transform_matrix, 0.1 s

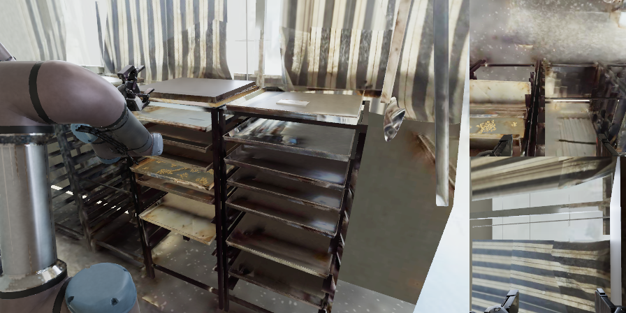R 538 7 1243, 93 0 38, 38 1 -93, 82. L 372 377 1117, 45 2 -89, 0 100 2, 87. Camera -233 -712 1372, 83 40 -40, 43 -90 -1
right matrix: 0.003 0.379 0.925 0.538 -1.000 0.007 0.000 0.007 -0.006 -0.925 0.379 1.243; gripper: 0.082
left matrix: -0.891 0.000 0.454 0.372 0.011 1.000 0.021 0.377 -0.454 0.023 -0.891 1.117; gripper: 0.087

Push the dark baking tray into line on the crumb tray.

right matrix: 0.003 0.380 0.925 0.526 -1.000 0.007 0.000 0.005 -0.007 -0.925 0.380 1.252; gripper: 0.087
